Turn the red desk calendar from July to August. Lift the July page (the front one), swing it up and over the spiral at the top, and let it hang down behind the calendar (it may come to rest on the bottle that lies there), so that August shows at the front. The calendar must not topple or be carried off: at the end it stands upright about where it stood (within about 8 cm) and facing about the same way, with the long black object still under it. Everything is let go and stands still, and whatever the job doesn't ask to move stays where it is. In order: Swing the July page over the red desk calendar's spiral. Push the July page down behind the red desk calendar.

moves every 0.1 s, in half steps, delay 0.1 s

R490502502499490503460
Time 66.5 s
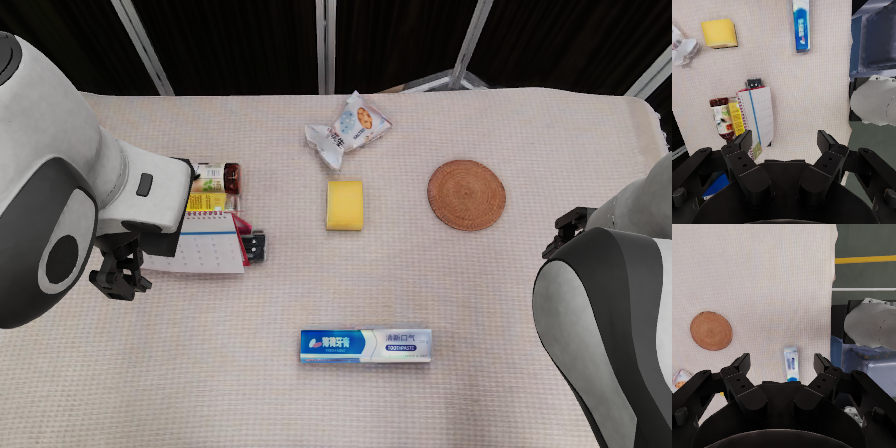C568 R571639281498600497491497400085e563552165 L449637293498600500490499400085e438552175

R481504505500482504460
R451512512499458513460
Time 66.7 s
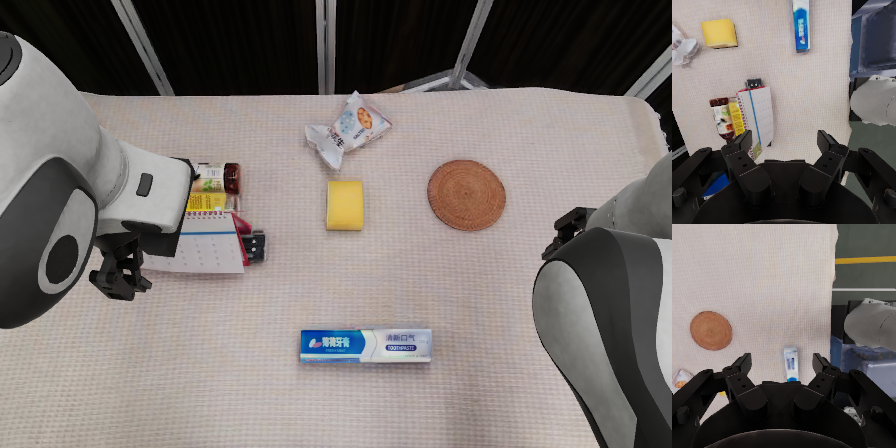C568 R571639281498600497493497400073e564552165 L449637293498600500490499400085e438552175

R426520519498438522467
R398532531500416530476
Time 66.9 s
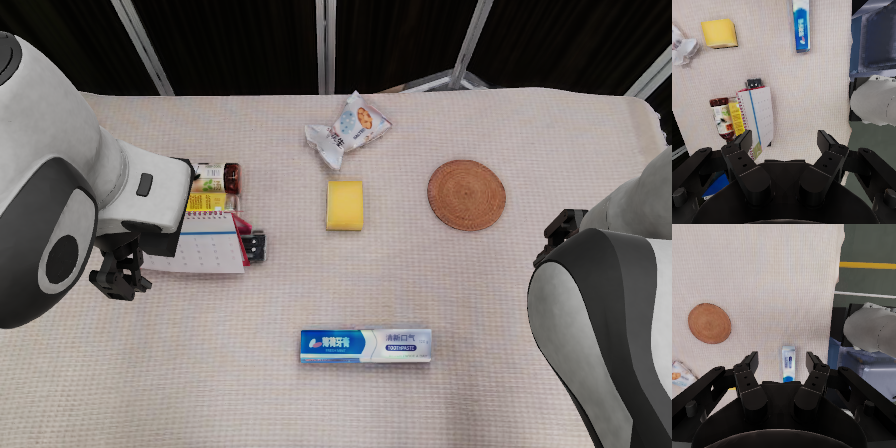C568 R568639281496600496503496400060e565552166 L449637293498600500490499400085e438552175

R385540540502404533485
R376548546505398537494
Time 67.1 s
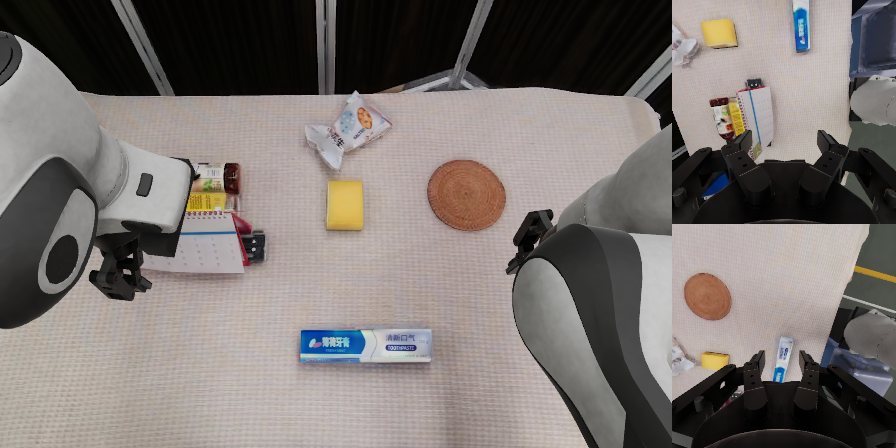C568 R559642283489599495531499405040e569550170 L449637293498600500490499400085e438552175

R373552549507398538500
R372556551510398539500
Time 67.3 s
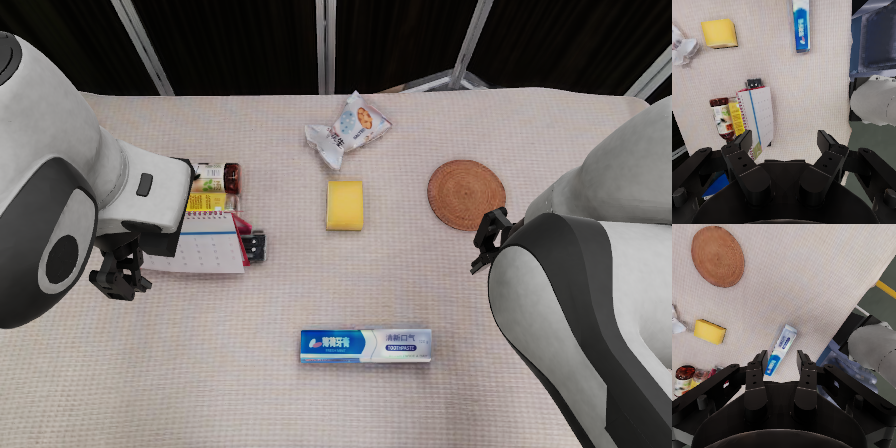C568 R549645286481598493555505416040e573548176 L449637293498600500490499400085e438552175

R373560553514398539500
R373564555519398540500
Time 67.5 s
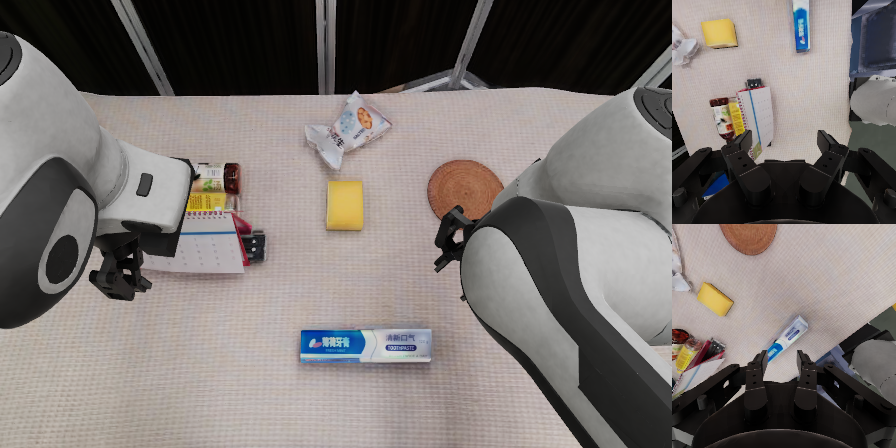C568 R539649289473596491574514434040e574547184 L449637293498600500490499400085e438552175

R376568556523398540500
R378572556528400541500
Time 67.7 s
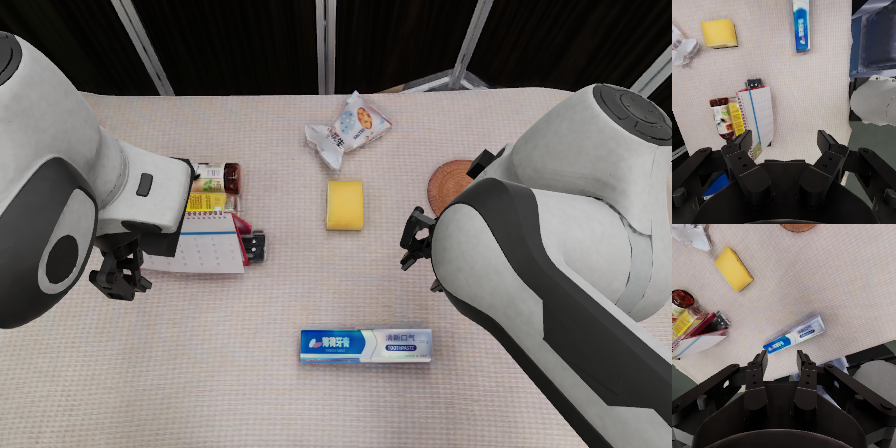C568 R532652291468594489584523451040e574545190 L449637293498600500490499400085e438552175

R380576555532402541500
R381580554537406542500
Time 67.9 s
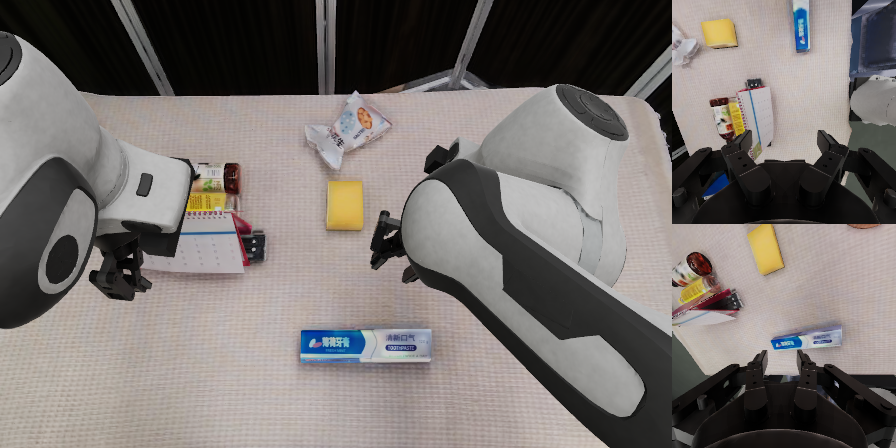C568 R520657294459590485590539482040e572544201 L449637293498600500490499400085e438552175

R383582554539406543500
R384586551544408544500
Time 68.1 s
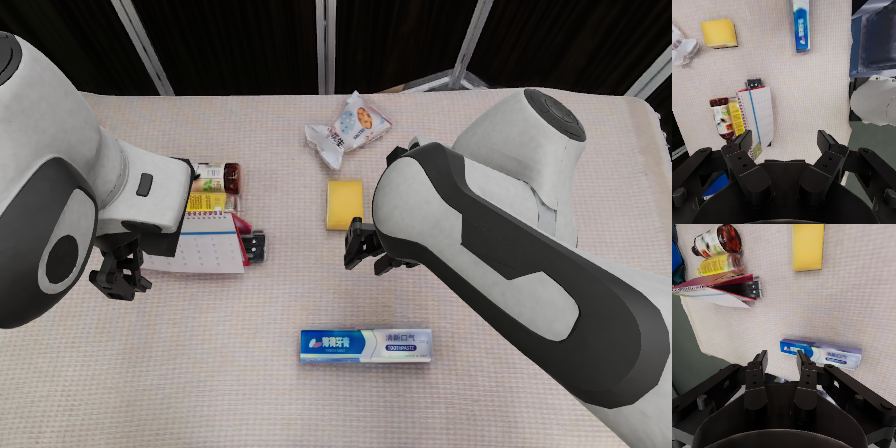C568 R513661296453587484588548501040e568545208 L449637293498600500490499400085e438552175

R386588550548410544500
R389592547553416545500
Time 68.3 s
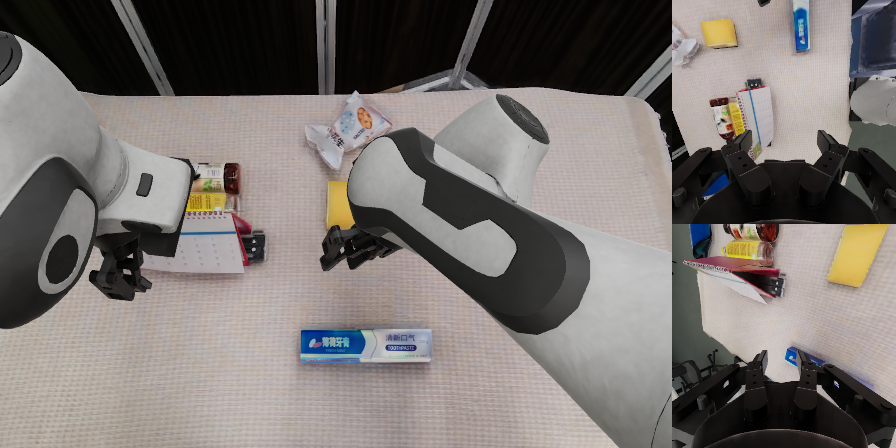C568 R502667299445582481574558533040e561546218 L449637293498600500490499400085e438552175

R391594540553420545500
R396594530551426541500
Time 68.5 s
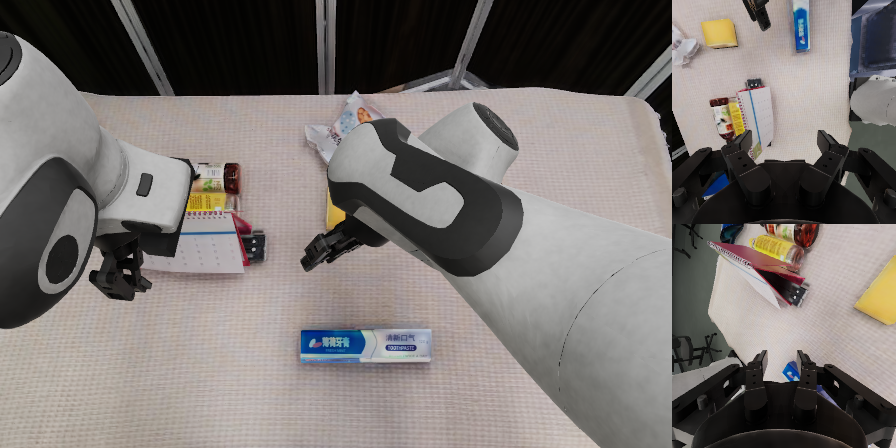C568 R495673302440577480558560555040e555549225 L449637293498600500490499400085e438552175

R398590523549432540500
R406582516543442535500
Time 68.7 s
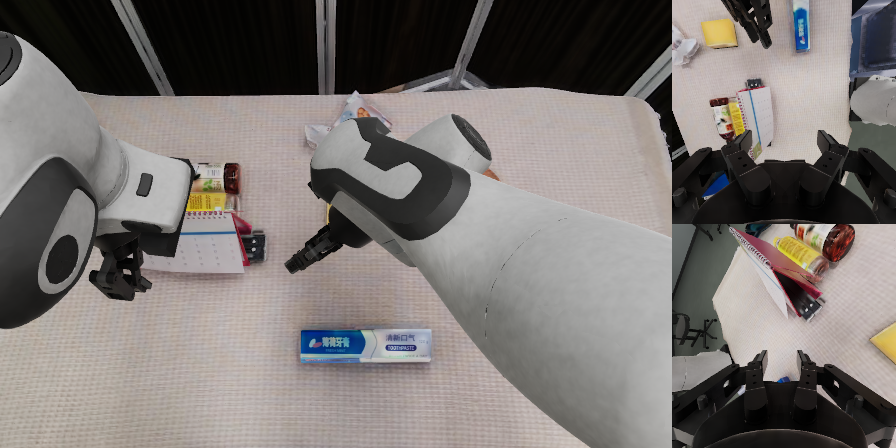C568 R487680303436574479541556572040e549552232 L449637293498600500490499400085e438552175

R414574510538450533500
R431564508527464526500
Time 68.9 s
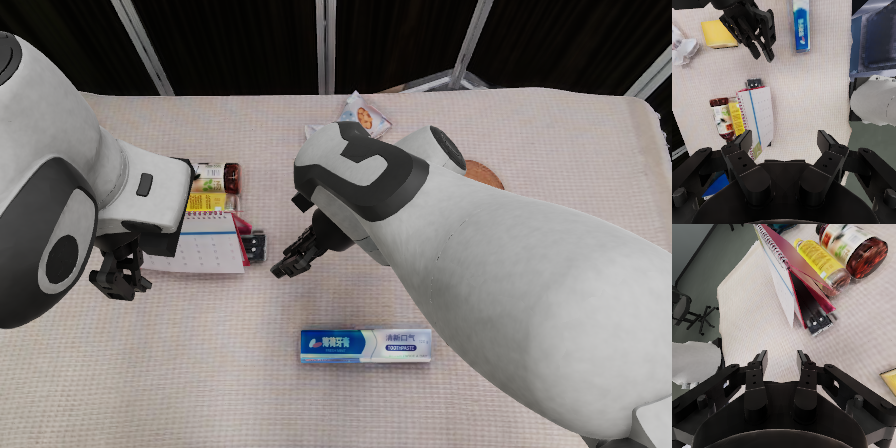C568 R481685303434572478526550583040e545556237 L449637293498600500490499400085e438552175

R444554505518474521500
R460540506510484516500
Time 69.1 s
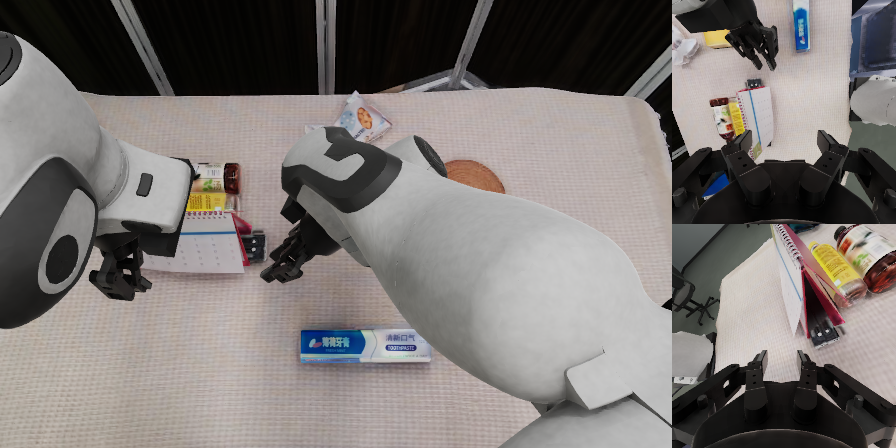C568 R476690303432570477518546587040e542558240 L449637293498600500490499400085e438552175

R470528505504492511500
R481516505501496508500
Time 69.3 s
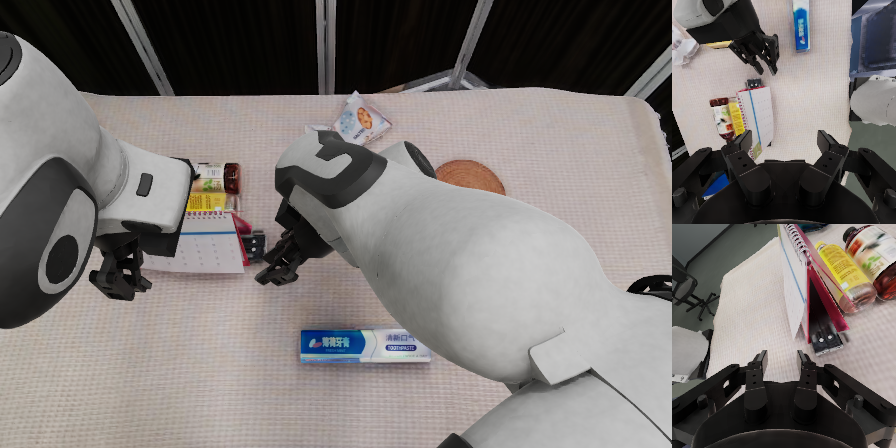C568 R474692303432569477514544589040e540560242 L449637293498600500490499400085e438552175

R487508505500498506500
R491504503500498506500
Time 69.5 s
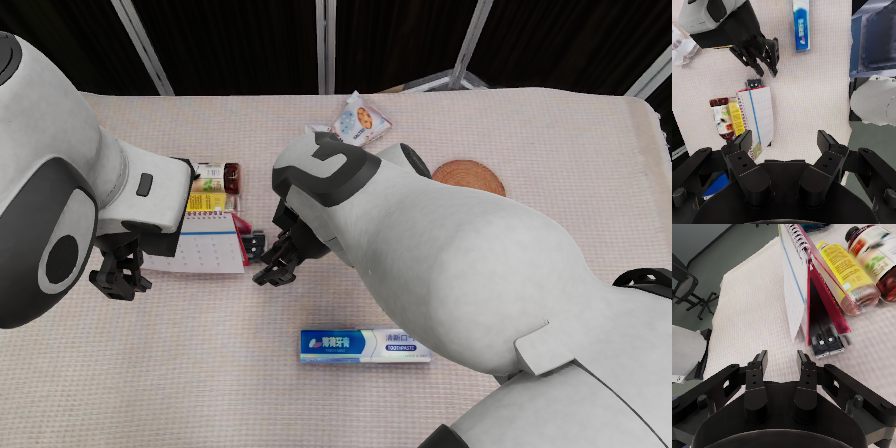C568 R474693303432569476514544589040e539561243 L449637293498600500490499400085e438552175

R492502503
R494504502
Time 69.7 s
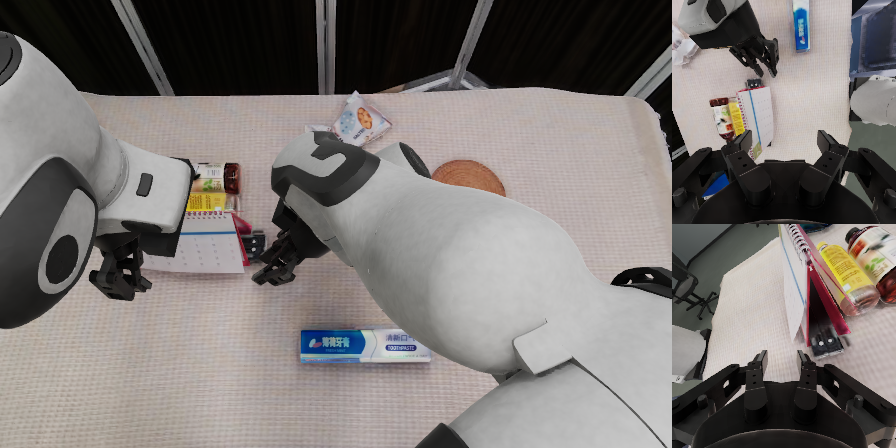C568 R473693303432569477514544589040e539561243 L449637293498600500490499400085e438552175

R494504500
R494504500
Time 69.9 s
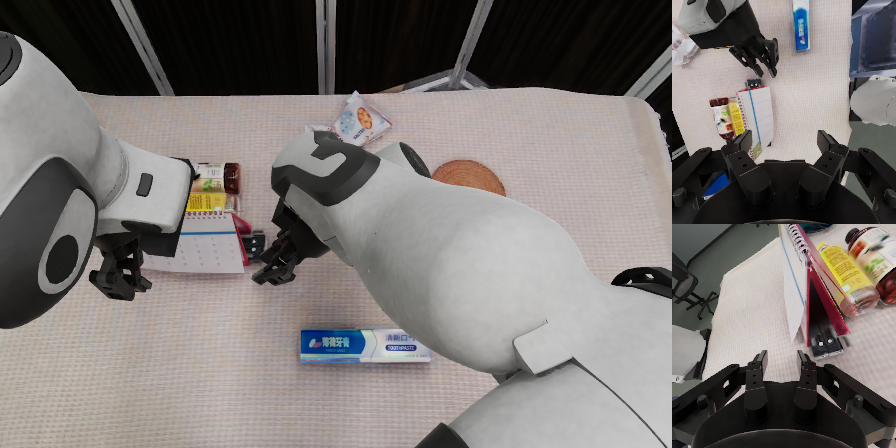C568 R474692304431569477513543589040e539561243 L449637293498600500490499400085e438552175

R494504500
R494504500
R494504500
R494504500
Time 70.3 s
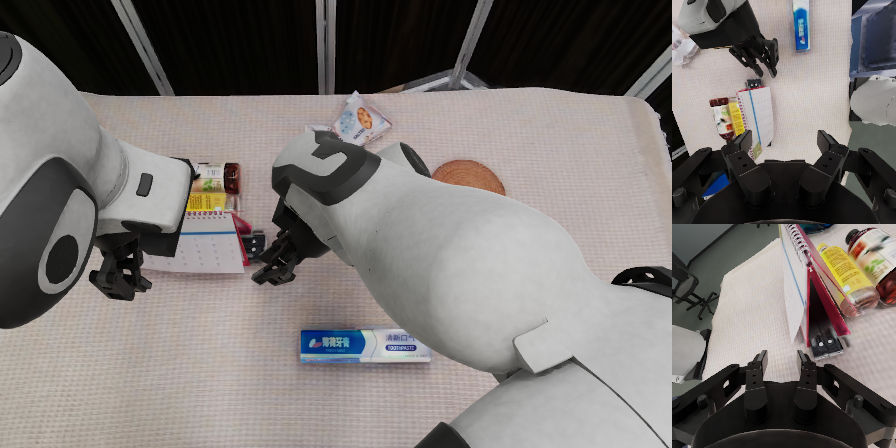C568 R473692304431568476513544589040e539561243 L449637293498600500490499400085e438552175

R496504501
hold
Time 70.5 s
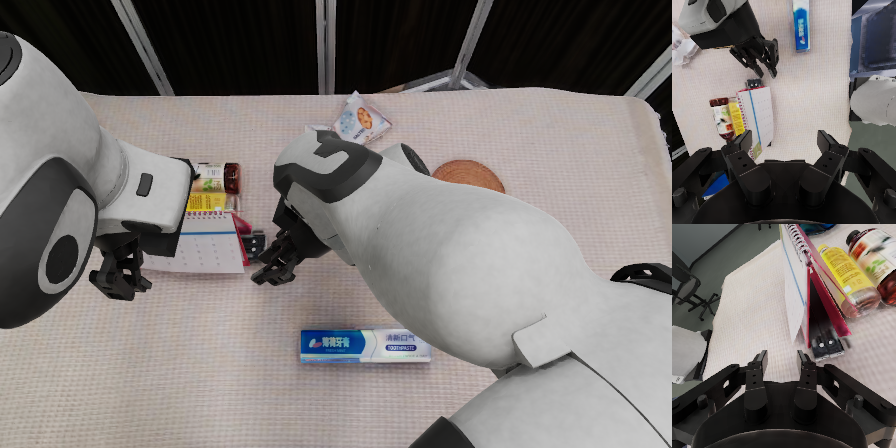C568 R473693304430567476512544589040e539561244 L449637293498600500490499400085e438552175

hold
hold
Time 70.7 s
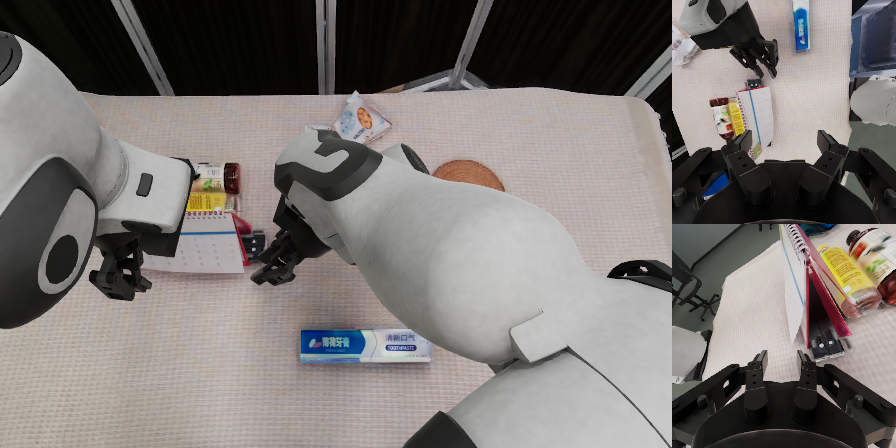C568 R473693304430567476512544589040e539562244 L449637293498600500490499400085e438552175

hold
hold
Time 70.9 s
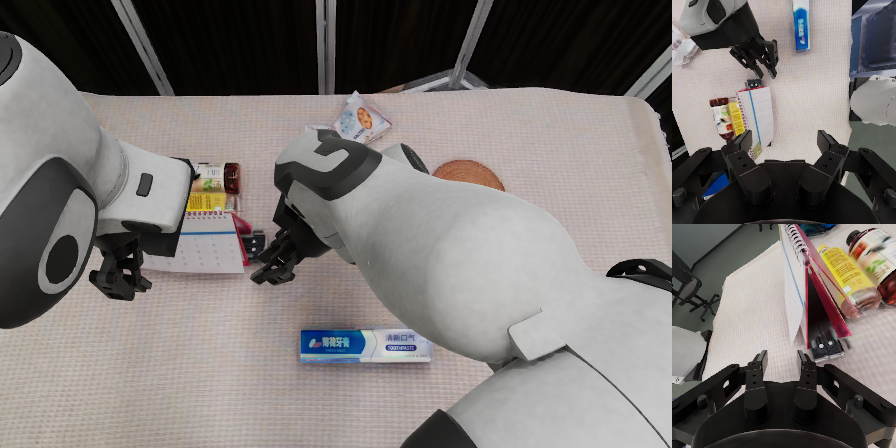C568 R472693304430567476512544589040e539562244 L449637293498600500490499400085e438552175

hold
R492510496
R483520495500502500500
R475534494
R471544496501504497500
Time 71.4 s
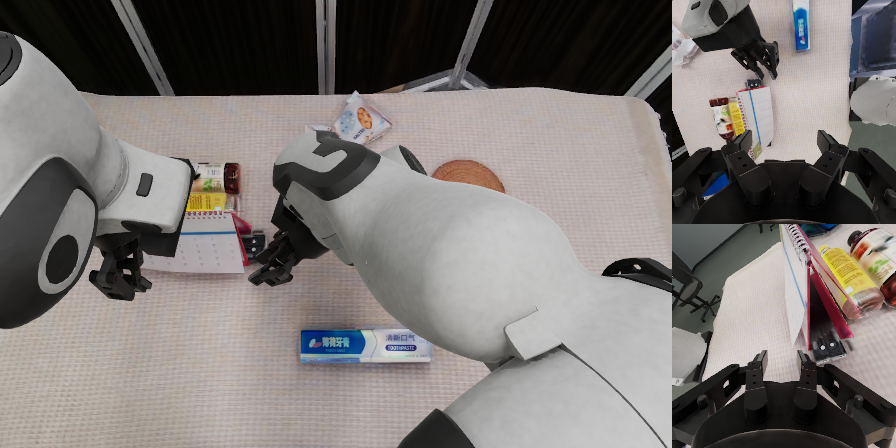C568 R471694303429566476512545588040e538563245 L449637293498600500490499400085e438552175

R478540499
R481538501502504495500
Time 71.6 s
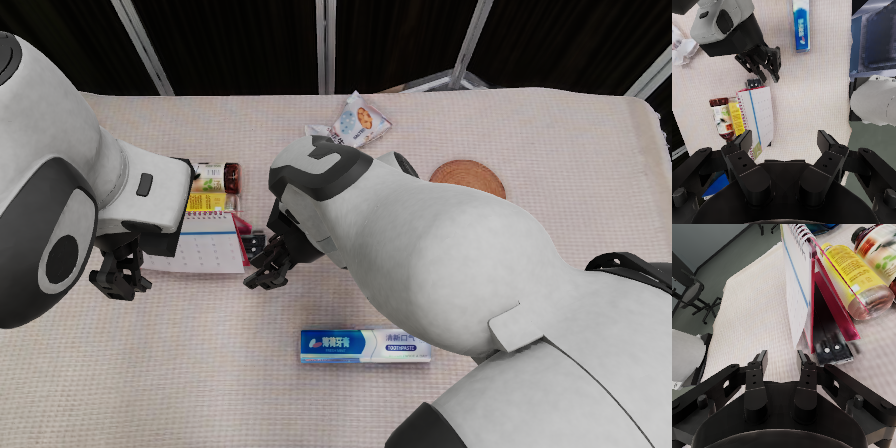C568 R468697302428565475512546588040e537564246 L449637293498600500490499400085e438552175

R482534502504502494500
R484528504504502494500
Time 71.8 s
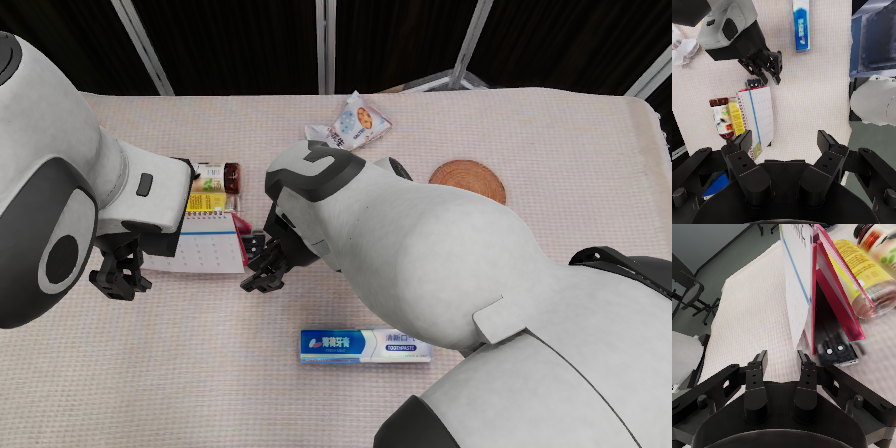C568 R467699301428565475512547588040e536565247 L449637293498600500490499400085e438552175

R484528504504502494500
R486526503504502494500
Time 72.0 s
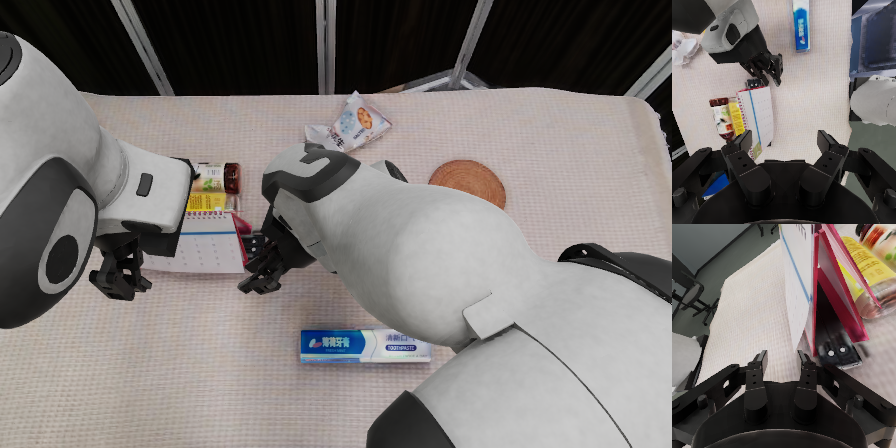C568 R466700301428565475512547587040e535566248 L449637293498600500490499400085e438552175

R486526503506502493500
R489522504506502493500
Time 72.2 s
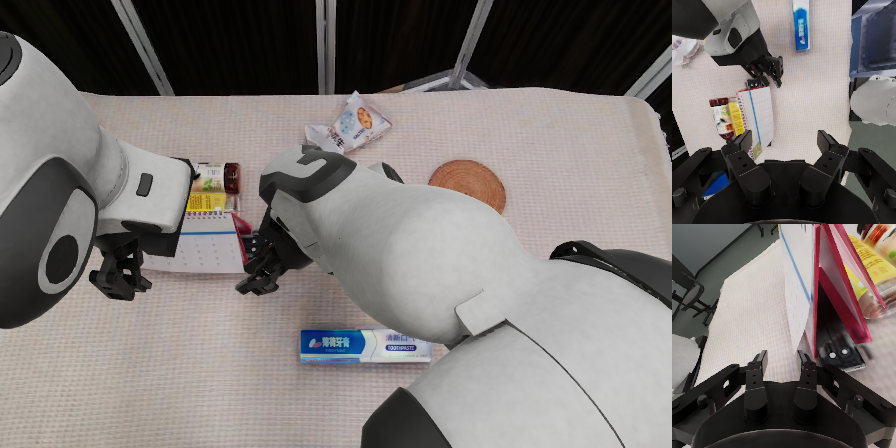C568 R465701301428564475512547587040e535567248 L449637293498600500490499400085e438552175

R491522503505502492500
R490522502505500492500
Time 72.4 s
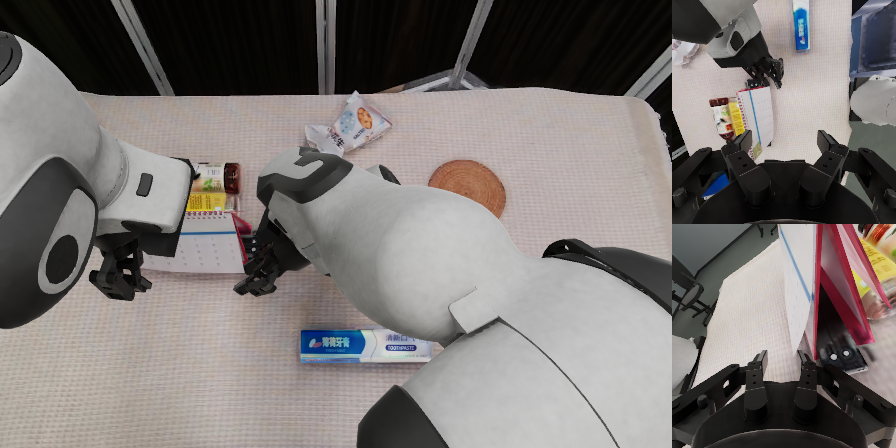C568 R464702301427564475512547587040e534568249 L449637293498600500490499400085e438552175

R490520502505500492500
R492518503505502492500
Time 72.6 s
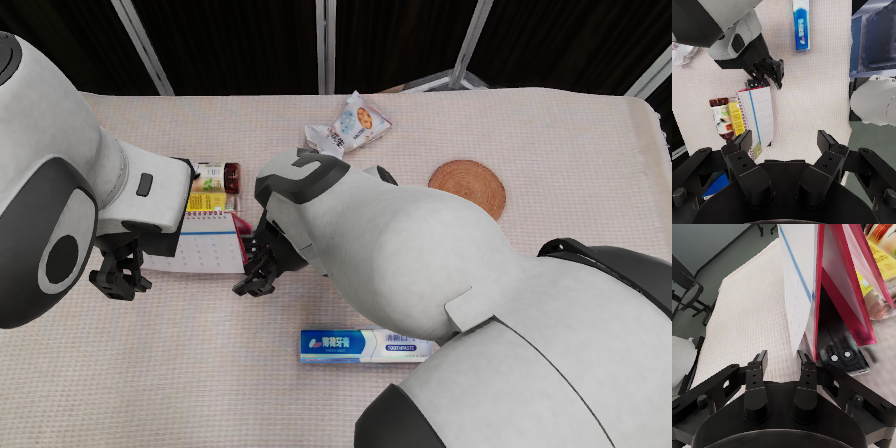C568 R463702301428564475512547588040e534568249 L449637293498600500490499400085e438552175

R497514503504502494500e496504501
R500512504504502494500e498502501
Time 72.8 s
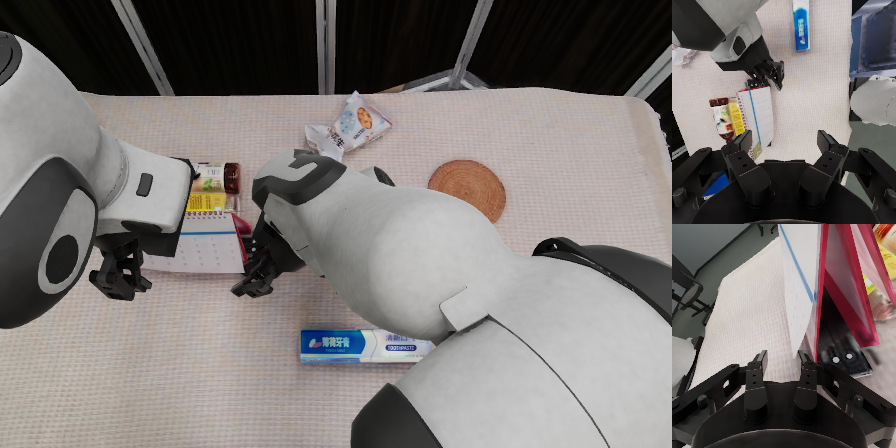C568 R463703300428565475512547588040e533569249 L449637293498600500490499400085e438552175

R502510506504502494500
R503510508504502494500
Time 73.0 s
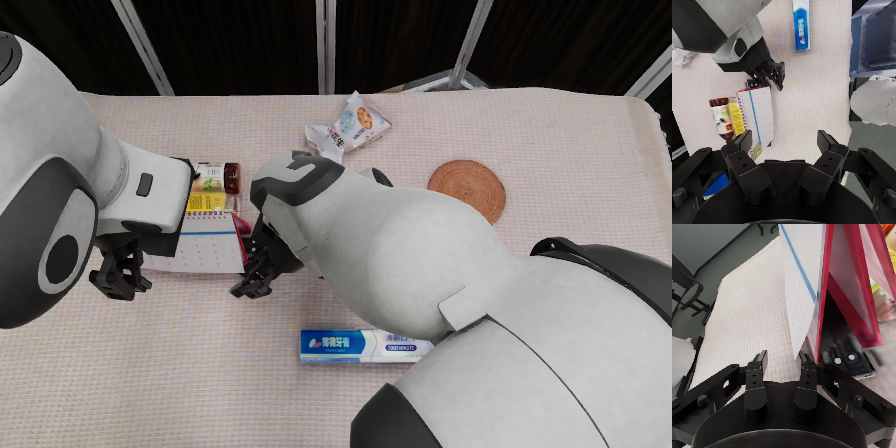C568 R462703300428565475512547588040e533569249 L449637293498600500490499400085e438552175

R505510509504502494500
R505510507504502494500
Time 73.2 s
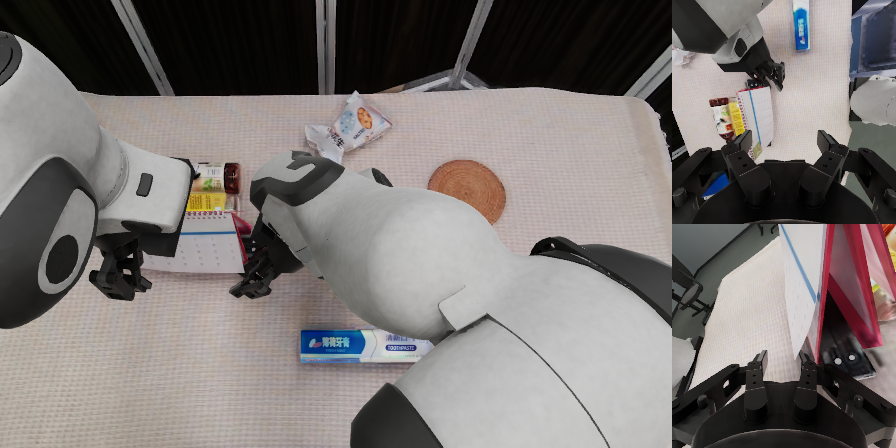C568 R462703300428565475512547588040e533569249 L449637293498600500490499400085e438552175

R505510507504502494500
R505510507504502494500
R505510507504502494500
R505510507504502494500
R504508505504502494500
